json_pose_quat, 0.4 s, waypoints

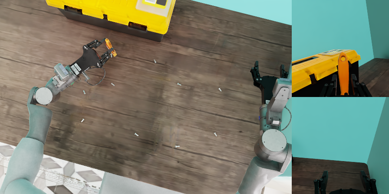R 576 -238 255, 95 12 -27, 12 -99 0, 70. L 533 278 186, 74 -62 24, -60 -78 -17, 31. Camera 167 43 1325, 20 5 -98, 26 -97 0
{"right": {"position": [0.576, -0.238, 0.255], "rotation": [0.036, -0.797, -0.049, -0.601], "gripper": 0.070}, "left": {"position": [0.533, 0.278, 0.186], "rotation": [0.206, 0.558, -0.260, 0.761], "gripper": 0.031}}

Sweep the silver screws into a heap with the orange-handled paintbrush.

{"left": {"position": [0.565, 0.276, 0.168], "rotation": [0.215, 0.594, -0.225, 0.742], "gripper": 0.000}}
